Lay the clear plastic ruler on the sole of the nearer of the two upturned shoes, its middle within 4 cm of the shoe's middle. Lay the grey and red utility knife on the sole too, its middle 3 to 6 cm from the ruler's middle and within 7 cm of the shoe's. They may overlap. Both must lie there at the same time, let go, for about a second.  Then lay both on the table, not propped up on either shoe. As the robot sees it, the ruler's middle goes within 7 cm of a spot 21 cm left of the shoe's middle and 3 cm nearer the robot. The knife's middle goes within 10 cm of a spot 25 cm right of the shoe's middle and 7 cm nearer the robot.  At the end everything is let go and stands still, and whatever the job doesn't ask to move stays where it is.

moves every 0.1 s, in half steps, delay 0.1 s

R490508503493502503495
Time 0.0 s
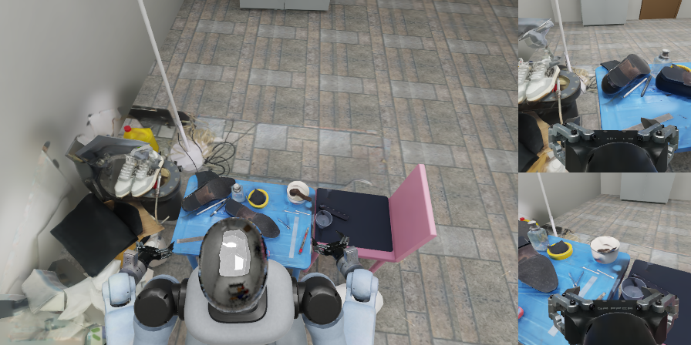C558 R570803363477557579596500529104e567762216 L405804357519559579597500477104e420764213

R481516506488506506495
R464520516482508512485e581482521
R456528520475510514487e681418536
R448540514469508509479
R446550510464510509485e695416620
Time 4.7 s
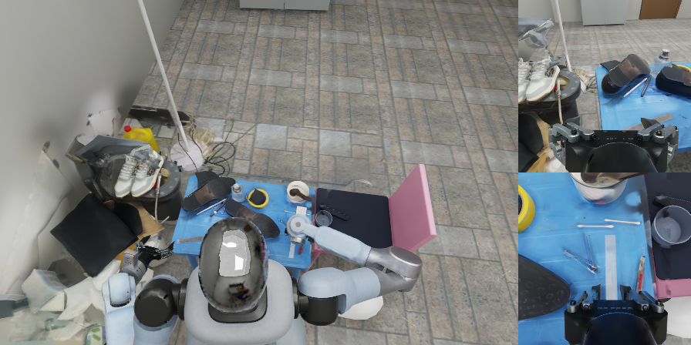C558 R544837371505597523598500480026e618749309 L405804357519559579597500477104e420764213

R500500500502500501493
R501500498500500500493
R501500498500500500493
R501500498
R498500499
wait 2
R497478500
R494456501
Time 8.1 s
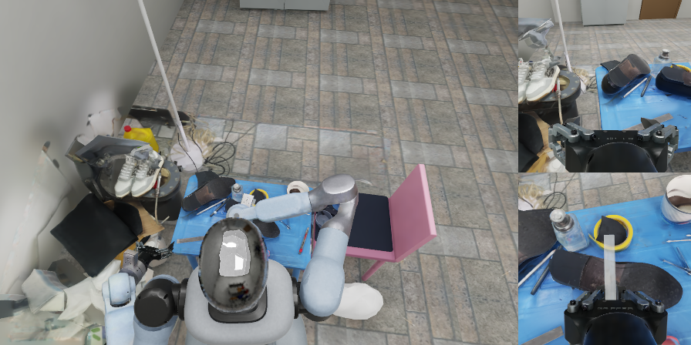C558 R491820383506593536596504473019e572723366 L405804357519559579597500477104e420764213

R496506509
R495506506
R497502505
hold
hold
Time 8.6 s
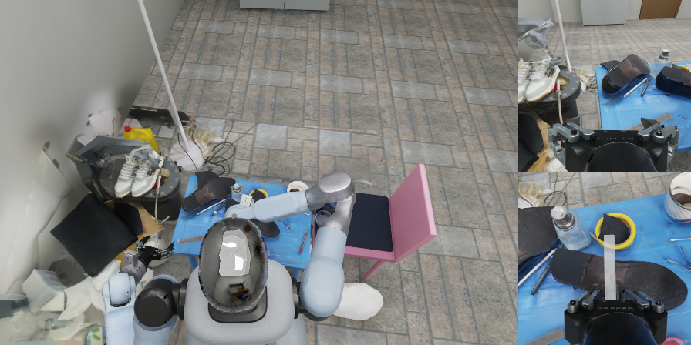C558 R491821384507593537596504473019e570722367 L405804357519559579597500477104e420764213

hold
R500504503503500500490
R502508504504502501490
R500506500503500500515
R500502500500500500515
R500500500500500500512
hold
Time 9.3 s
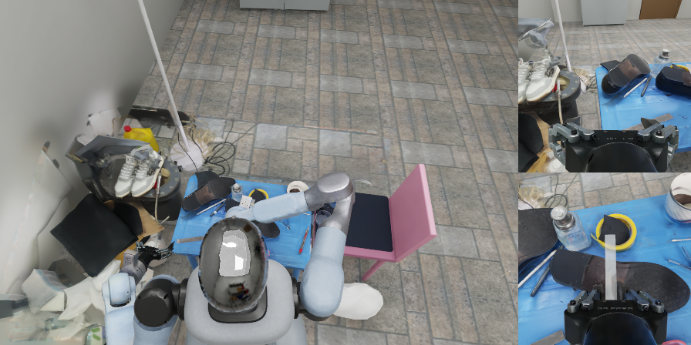C558 R490822385506592539596505473031e569722367 L405804357519559579597500477104e420764213

hold
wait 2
R504480498
R507458497
R527462493499500502500
R552480486
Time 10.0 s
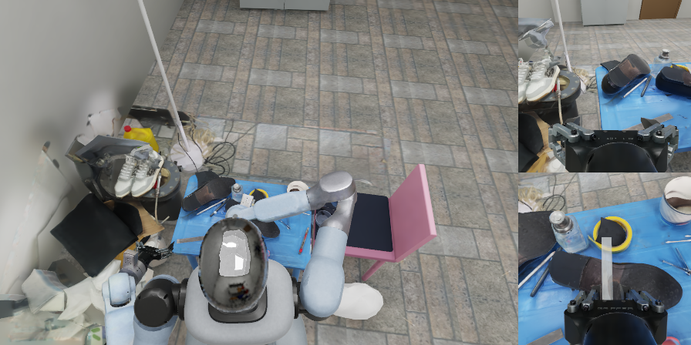C558 R494817384507592538596504472033e573720366 L405804357519559579597500477104e420764213

R557492479497500500500
R555496478497500500500
R561498480497500500500
R567500479496500499500
R565500478494502501500
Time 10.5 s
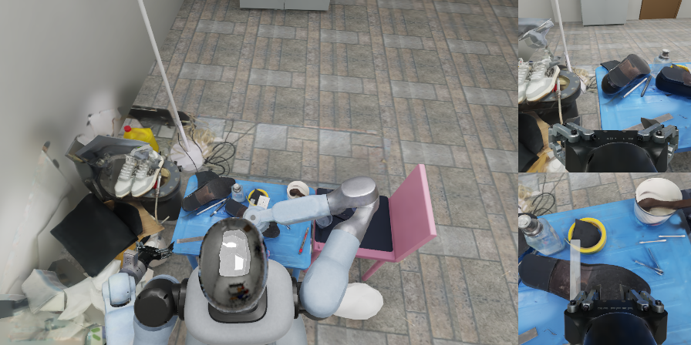C558 R511816379508594534596503470033e589717357 L405804357519559579597500477104e420764213

R565500478
R565500478497500500500
R564500477497500500500
R565500478497502500500
R565502478497502500500
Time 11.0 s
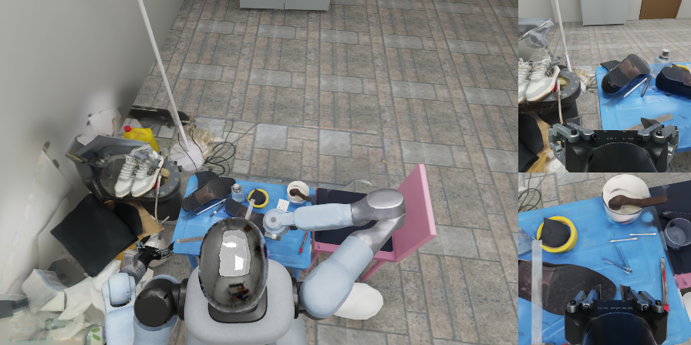C558 R529817373508595531595502468033e606714343 L405804357519559579597500477104e420764213

R564500479497502500500
R565500478494502501500
R566500481
R564508482497502500500
R562516478
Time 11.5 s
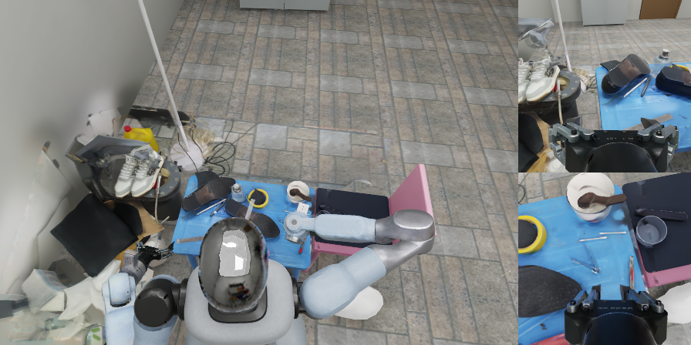C558 R546819367509596527594501467033e619712326 L405804357519559579597500477104e420764213

R553516484497502500500
R533528489
R517536500497502500500
R513540495
R508530499
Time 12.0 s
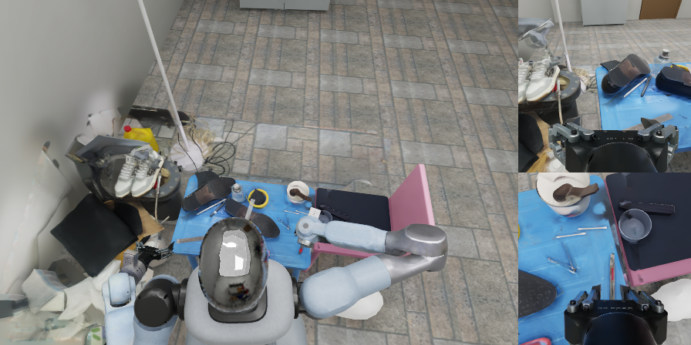C558 R555826365509597524594500465033e623713317 L405804357519559579597500477104e420764213

R504524498
R500520500
R500518500
R499516502
R499514502497500500500
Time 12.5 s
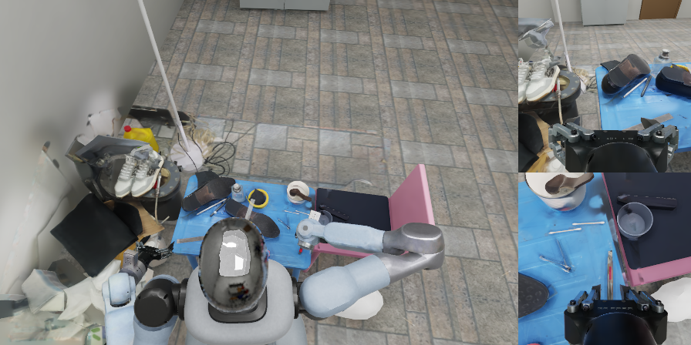C558 R555831364509597524594500465033e622715318 L405804357519559579597500477104e420764213

R500514503
R499514504e499514502
R499512502e500514500
R499504502
R498500503
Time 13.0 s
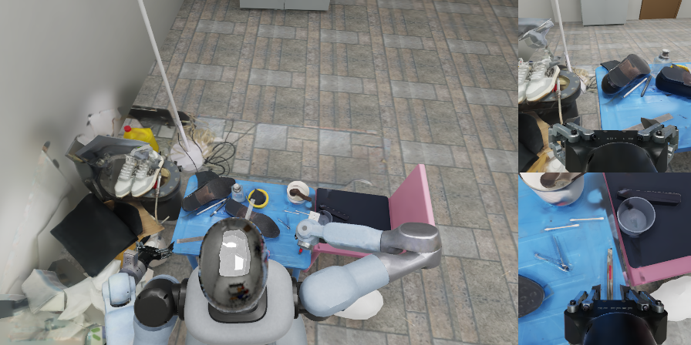C558 R556834364509597522594500465033e622717319 L405804357519559579597500477104e420764213

R497498505
R498498506
R498498506
R497498505
R498498503
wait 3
R499506502500502500500
R499514504500504500500
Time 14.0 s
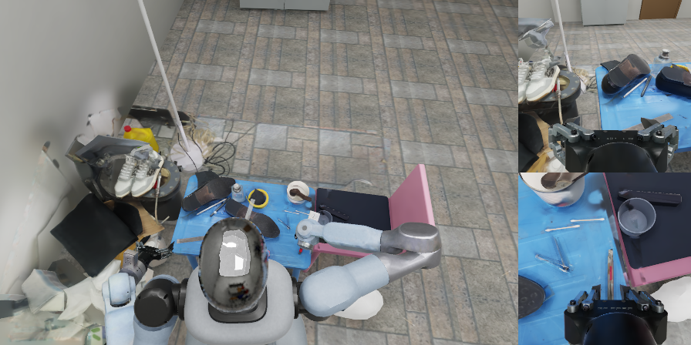C558 R555834365509597523594500465033e622717320 L405804357519559579597500477104e420764213

R500516503
R500516500
R501510498498502499474
R502504497498500499474
R502502497500500500482
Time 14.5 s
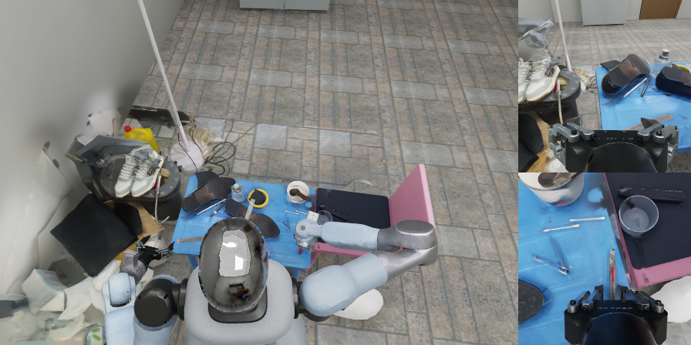C558 R555837365509597523593500463011e621718321 L405804357519559579597500477104e420764213

hold
R501502496
R501502496
R501482496
R501460496
R498432503503498502490
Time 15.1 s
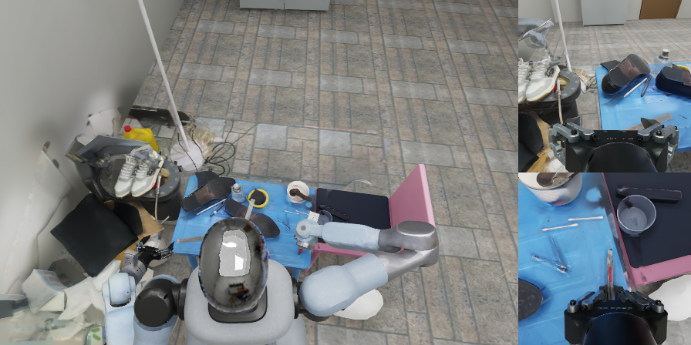C558 R556834364510597522593499463011e622717320 L405804357519559579597500477104e420764213

R496416509508496503490
R470420515509496504490
R442430520511494505490e494500515
R429456523510494503490e479510549
R426484521508496503490
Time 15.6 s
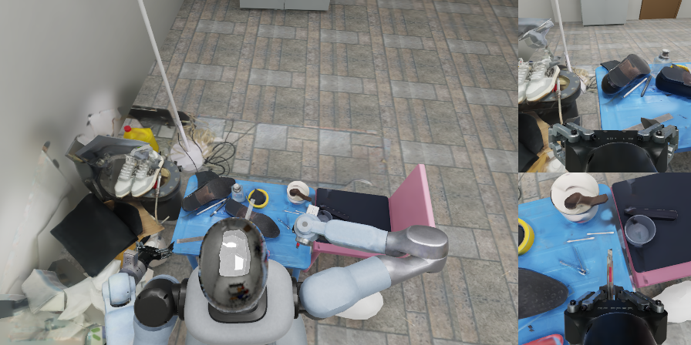C558 R549818367507596528594503466011e623714317 L405804357519559579597500477104e420764213

R430496519505496503490
R436496521504496501490
R432496523506498502490
R432496523506498502490
R435496522506496502490
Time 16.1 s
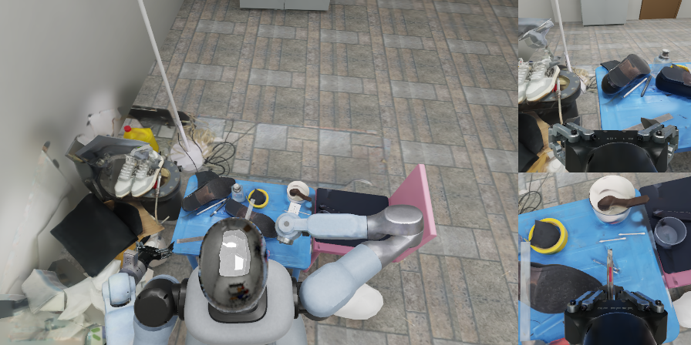C558 R529816372504594534595507469011e611718337 L405804357519559579597500477104e420764213

R431496524506496502490
R434498524506498502490
R432496523505498503490
R432496523505498503490e437494553
R434496524506498502490e435490552
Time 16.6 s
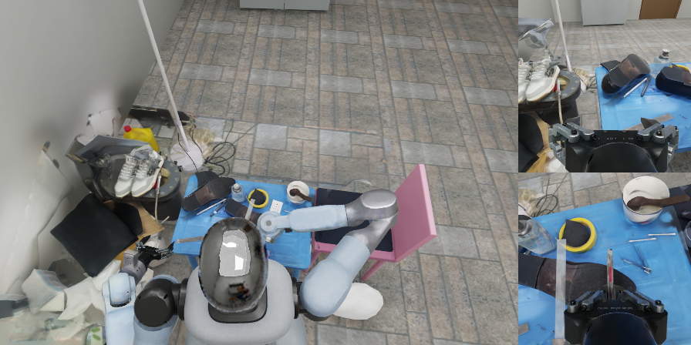C558 R511816377501593537595511472011e597720352 L405804357519559579597500477104e420764213

R443506525507498500490
R445518522504498501490
R469516512
R491518509
R499526504e492502504
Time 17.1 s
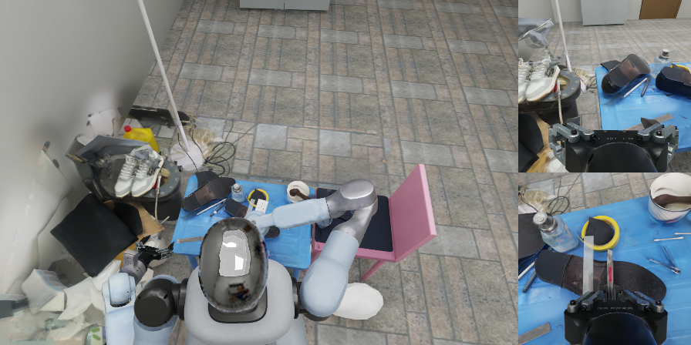C558 R501818381499591540596512474011e586721360 L405804357519559579597500477104e420764213

R500528500e491500506
R502518501
R501508506502500501520
R500504503502500501520
R502500501500502500517
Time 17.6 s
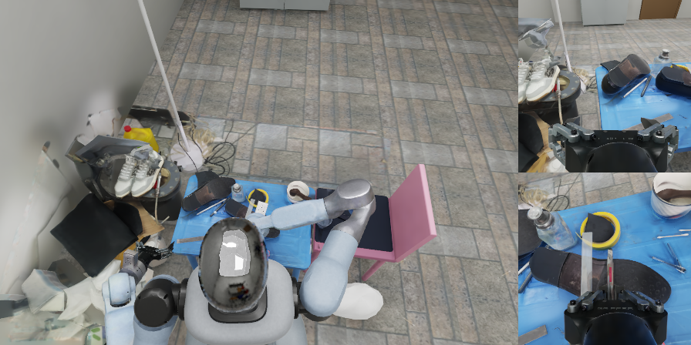C558 R501823381499591541596512474025e585722360 L405804357519559579597500477104e420764213

R500500500500500500505
hold
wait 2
R500486500
R500470500
R498458503
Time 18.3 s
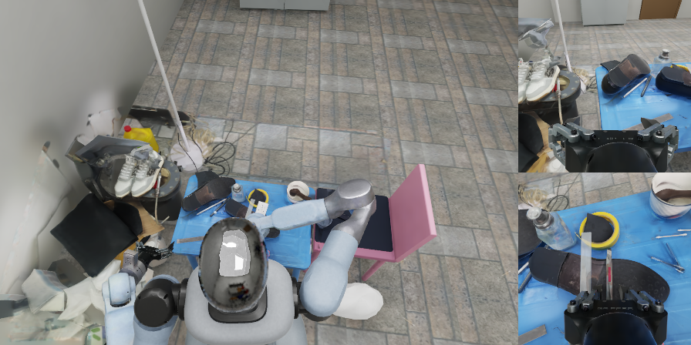C558 R501821380499592540596512474030e585721360 L405804357519559579597500477104e420764213

R498456503
R498472503
R498488503
hold
hold
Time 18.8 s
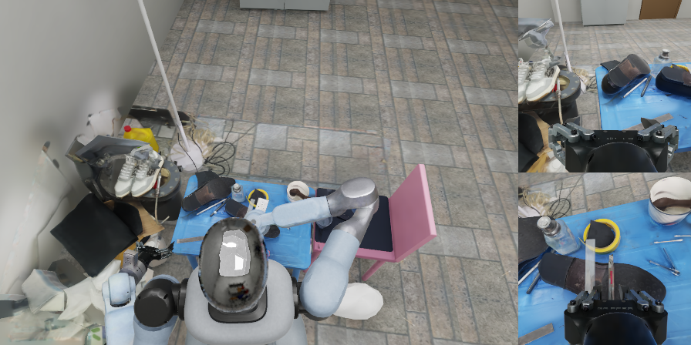C558 R501815381499591541596512474030e586719360 L405804357519559579597500477104e418764213

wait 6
R500514500 L501500508497500500500
R500528497 L503502517497498500500
R501538496 L509498526497498500494e452496512
R499536494 L512500528496498502494e440492516
R500530497 L521504532492500504490
R501524498 L528502543492498501492
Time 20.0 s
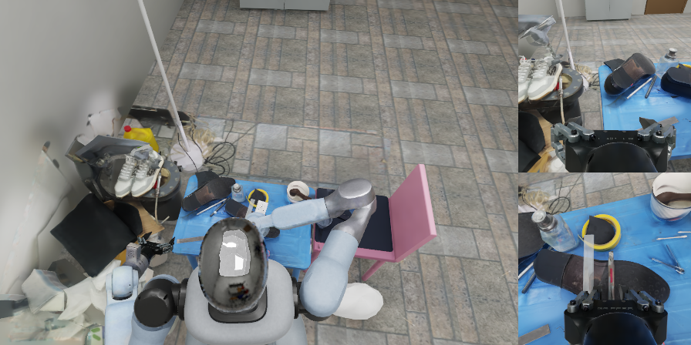C558 R500821380499591541596513475030e585721360 L405805363515563576598500481097e405761219

R501514498498502499477 L535498550492498501489e314418563
R501508498498502499477e491496506 L540510544488500503492e326422592
R500504500500500500485 L548510542488500503488
L556506545489500502491
L565502544490500503488e412490636
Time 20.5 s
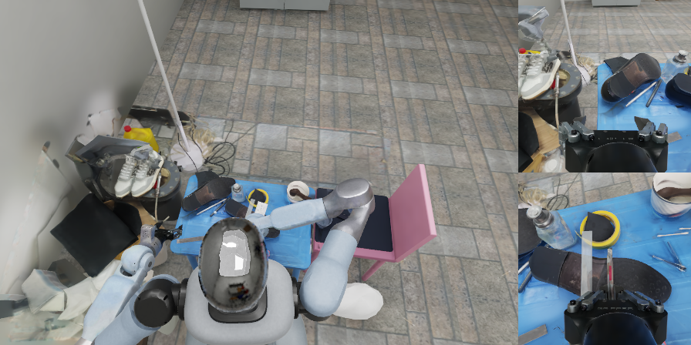C558 R500823380499592540596512474011e584721361 L415806375511570570599500485081e372752240

L565500539490500503491e434500640
R501482498 L573500532490500503488
R501460498 L574498531490498503491
R497466500 L552496520496500499494e485510593
R523478495498498499490 L546494515497502500491e499516573
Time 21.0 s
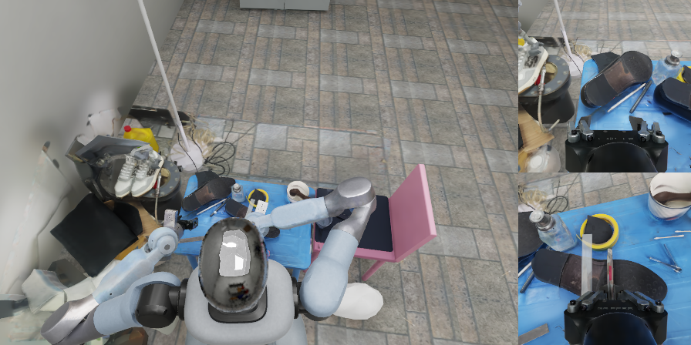C558 R501818380499591541596512474011e587719359 L430807383508576565599500488066e363757270

R556484481492498497490 L550504506490498503492
R553486484494498498490 L556500508493500500495
R552496483494496498490 L552498510494502501491e517528572
R560506479492496497490 L550502506493502503492e521526577
R568508477494498495490 L556500508492502501495
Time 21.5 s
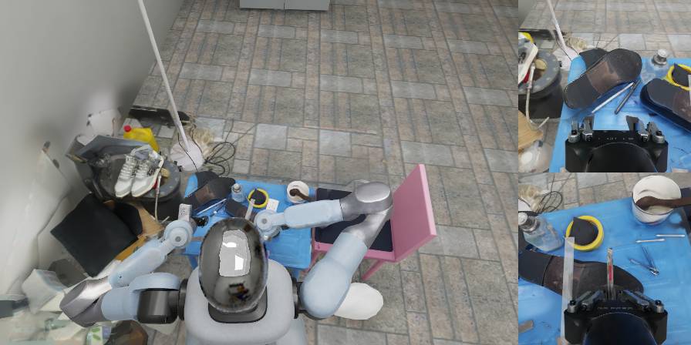C558 R515817376501594535597508476011e598715351 L442808383505581558599502489053e366765287

R540504485 L535500506
R539504486496498499490 L536498508497502500494e513502554
R554506482494496498490 L544504504493502503494e519502570
R570510479492498497490 L555502505493504503495
R538504485 L535500506
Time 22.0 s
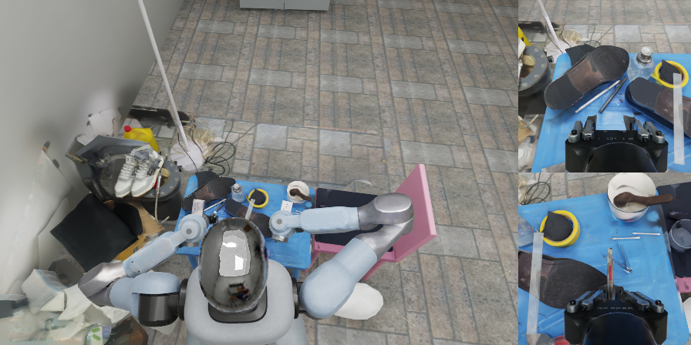C558 R530819372503595530597504477011e609713340 L453809384505585553599501488047e372767304

R539504486497498498490 L533500506496504502495e490446582
R554508482495496497490 L546504504493504503500e494424611
R568512477492498497490 L546500511495506506500
R561520480494498498490e538508434 L559502508493508507500
R557530482494498498490e532514442 L569504507491510506500e541436611
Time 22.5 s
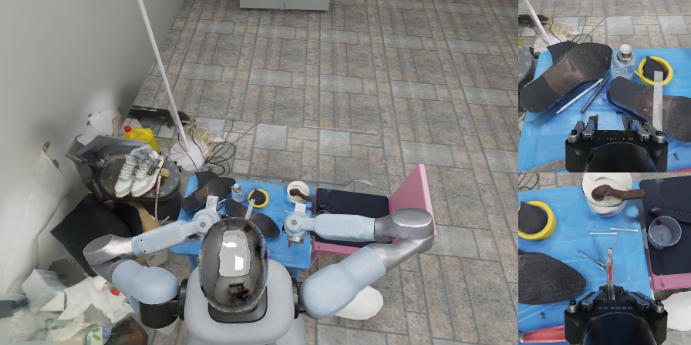C558 R543821368505596526598501480011e618712328 L466810383506589546599502484043e375756326

R539528484494498498490 L548498512497508505500
R522534494 L547504509497508505495
R511544495 L560514502494508505495e551470566
R507538493 L546508504498506503500
R503534495 L541514505498506503500
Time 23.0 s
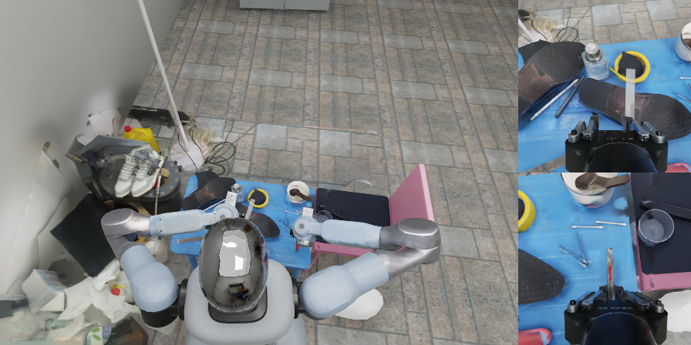C558 R549830366505597524598500480011e621715322 L480811384506591542597504476038e386748345

R500538500 L552524503495506504500e551482546
R502536497 L547532499495506504500e546474545
R502526497 L528532505
R500512497498500499522e500514500 L512522504
R500504497498500499522e501512496 L506510499e505492506
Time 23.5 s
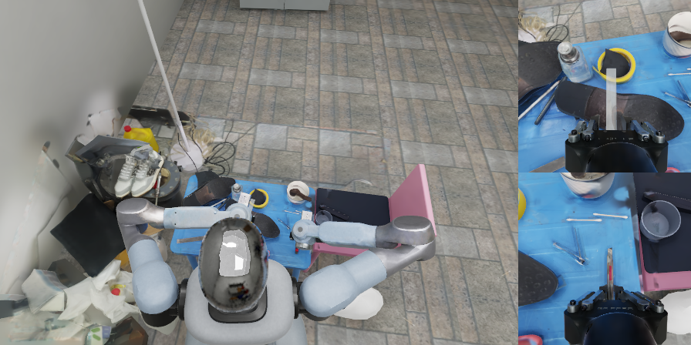C558 R549836365506597523598499480013e619717325 L489817385506592539596506473038e394745352

R497500500500500500518 L500504500e499490504
R502502501500500500506
hold
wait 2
R500478500
R500456500
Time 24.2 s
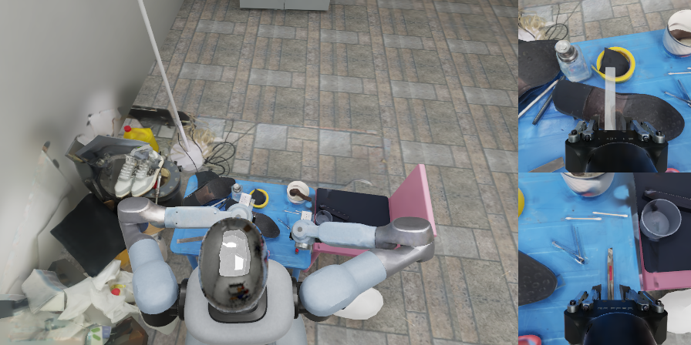C558 R550835365506597523598499480032e620717323 L489818385506592539596506473038e395743353

R495442504502500501523 Le501460516
R495444504502500501523 Le502446521
R496452502502500501516 L495496506
R496462502
R497470500500500500516 Le504450518
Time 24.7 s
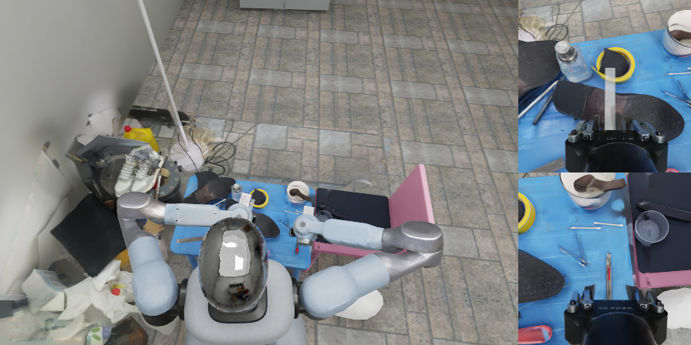C558 R550823365506597523598499480054e622714319 L489818385506592539596506473038e396738355

R497474500500498500516 Le506438522
R499478502500498500511 L495496506
R499482502
R499484502 Le507452515
R499486502 Le510442517
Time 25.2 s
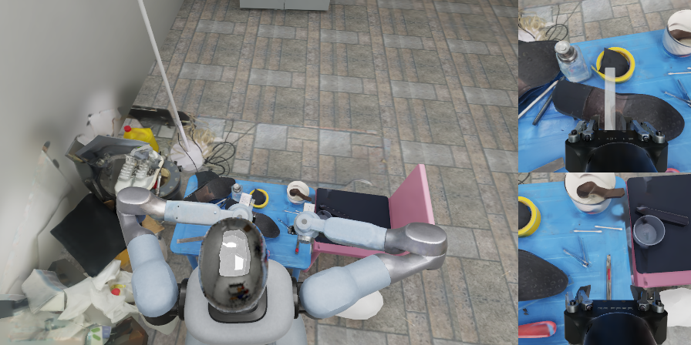C558 R549818365506597523598499481069e623713317 L490818384506592538596505473038e396732358

R499486502 L497498505
R497486500
R498490499 Le509460511
R500494500 Le509460511
L497498505
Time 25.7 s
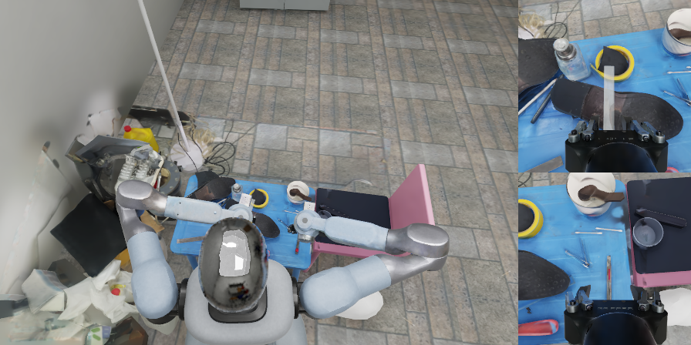C558 R549816366506597523598499481069e623712316 L489818385506592539596506473038e398725360

hold
hold
hold
hold
hold
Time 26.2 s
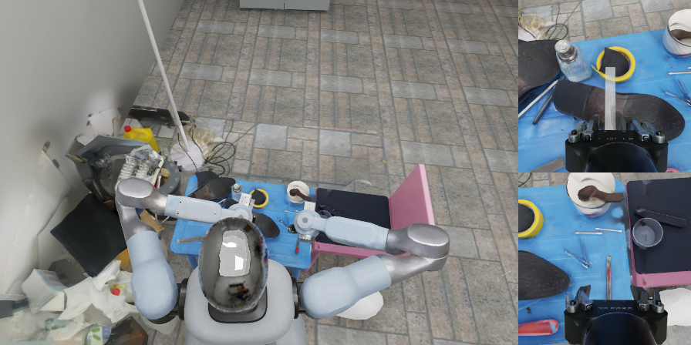C558 R549816366506597523598499481069e623712316 L489818385506592539596506473038e398724360

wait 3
L500504500
L498510499498496499500
L498512499
L500510497e508482506
L498510499501498498500e510478507
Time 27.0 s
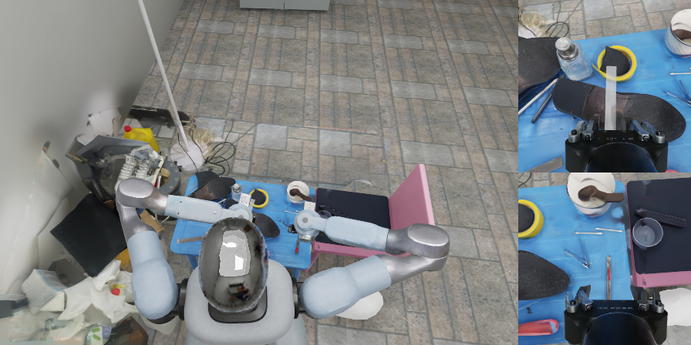C558 R549816366506597523598499481069e623712316 L489820384506592538597504475038e399723361

L497510505
L497510500
L501508498
L501508498e509488504
L500510497e511484505
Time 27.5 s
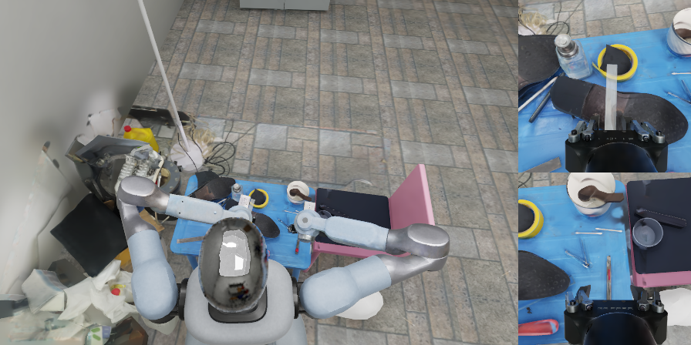C558 R549816366506597523598499481069e623712316 L489821385506592540597504476038e400721361

L500500500
hold
hold
hold
L500502500500500500474
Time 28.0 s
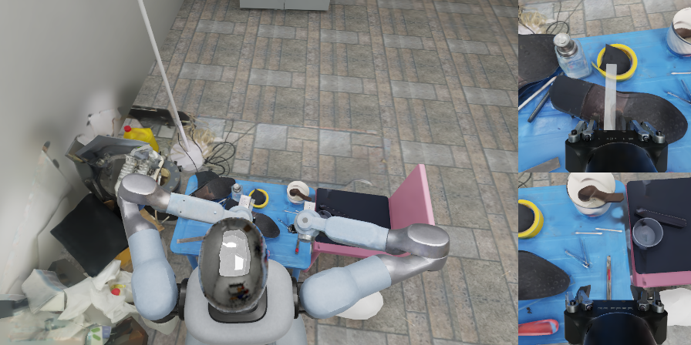C558 R549816366506597523598499481069e623712316 L489821385506592540597504475038e401719362

L500502500500500500474
L496502502500500500482
L497500500500500500492
L497500500500500500492
L497500500500500500493
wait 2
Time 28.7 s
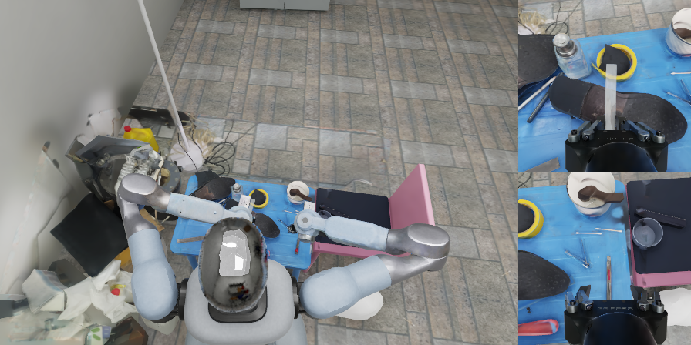C558 R549816366506597523598499481069e623712316 L489821385506592540597504475019e400718362

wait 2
L498482499500506500490
L496462499499512502490
L480460500499522502490
L467466501498530499490
L450478498497532500490
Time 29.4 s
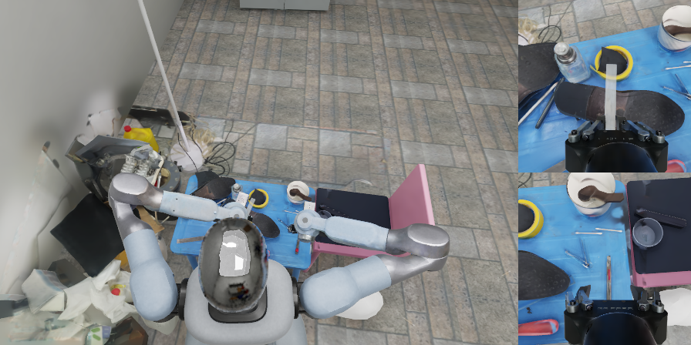C558 R549816366506597523598499481069e623712316 L486816384510592537593505463019e395713359

L446482496498534503490
L445486495498534503490
L445490495496534502490
L442498495496534502490
L441500497496534502490
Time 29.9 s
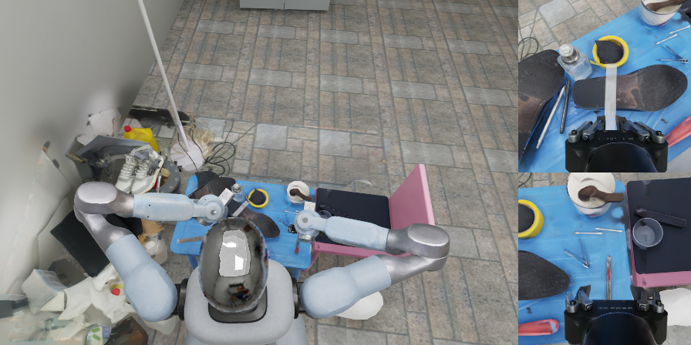C558 R549816366506597523598499481069e623712316 L471813383520594528573505432019e377705345

L439502496496532502490e465458453
L438502500498532503490e483432466
L433502501498532506490
L432502503497532505490
L434502502498532503490e493454473
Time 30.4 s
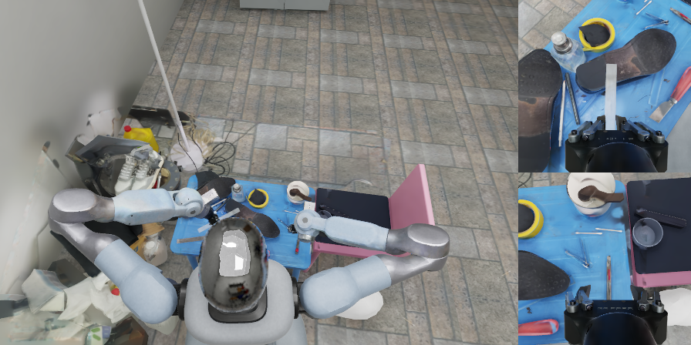C558 R549816366506597523598499481069e623712316 L456815380525595516546503411019e369695334

L436502503498532503490e503448482
L436508503498534506490
L439512506498534506490
L456536503498530503490
L468558507499526504490e529498538
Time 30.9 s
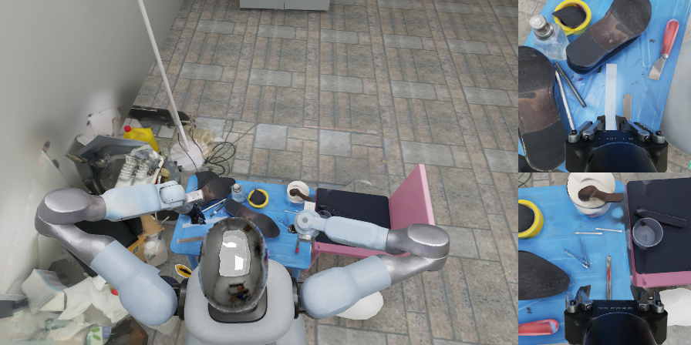C558 R549816366506597523598499481069e623712316 L442818380526596507516503401019e370688332

L481546499498514503490e527498534
L491542499498508503490
L498550503499508502490
L497552500497508500490
L497544500500506500490
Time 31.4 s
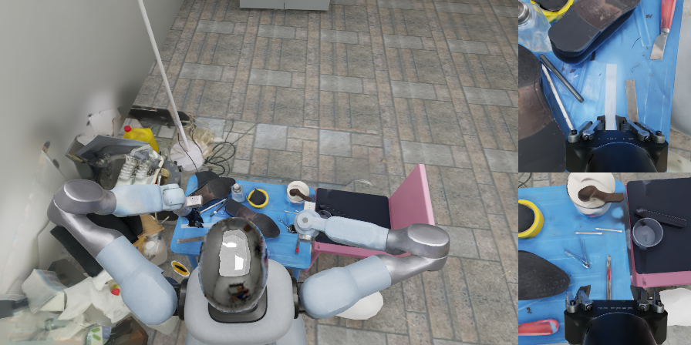C558 R549816366506597523598499481069e623712316 L439831380525597502506501400019e375690339

L499532502
L501524498
L503510502500500500518
L503502502500500500518
L504500505500502500514
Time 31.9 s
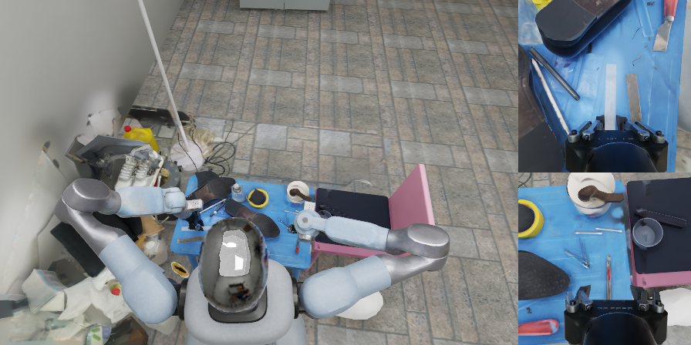C558 R549816366506597523598499481069e623712316 L439836380525597502505501400032e376694341

L504500505
L503498502e495506497
L503498502e494506495
hold
L500484500
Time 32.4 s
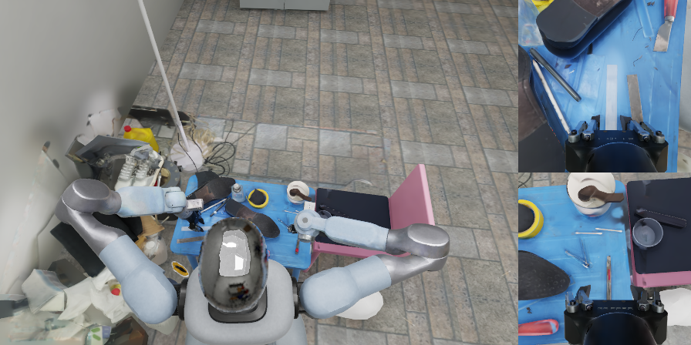C558 R549816366506597523598499481069e623712316 L439836380525597502504501400036e375694341

L500468500
L500450503
L500442500
L500434500500500500522
L500432500500500500522
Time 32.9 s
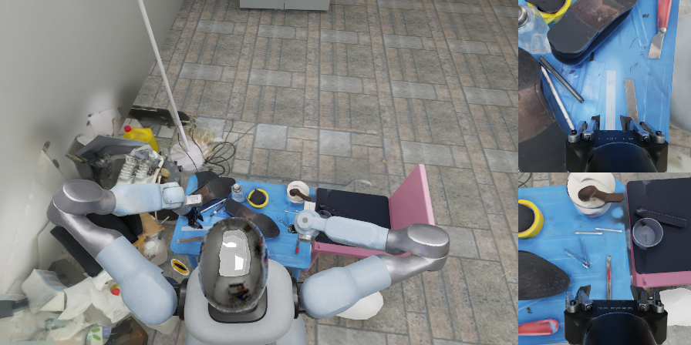C558 R549816366506597523598499481069e623712316 L439826380525597502504501400039e374689337

L499440502503500500528e483476466
L499448502503500500517e485480470
L500470500500500500510
L502488501
hold
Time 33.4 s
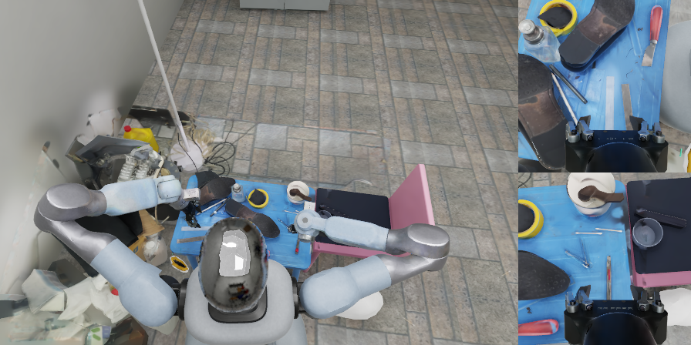C558 R549816366506597523598499481069e623712316 L439815380525597502504501400070e371683331

hold
hold
hold
hold
hold
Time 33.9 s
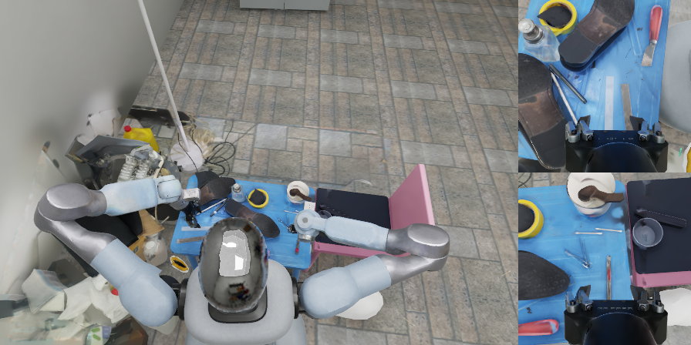C558 R549816366506597523598499481069e623712316 L439815380525597502504501400070e371683331

hold
hold
hold
hold
hold
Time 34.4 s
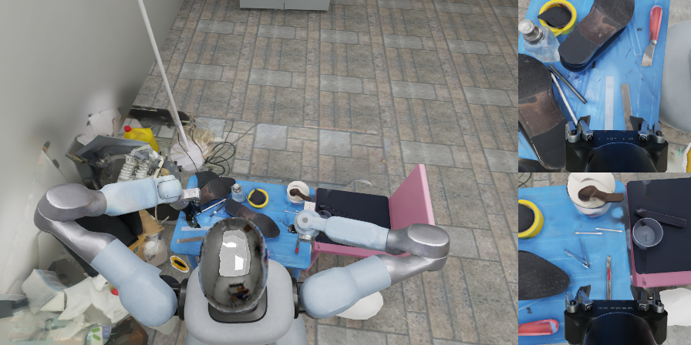C558 R549816366506597523598499481069e623712316 L439814380525597502504501400070e371683331

hold
hold
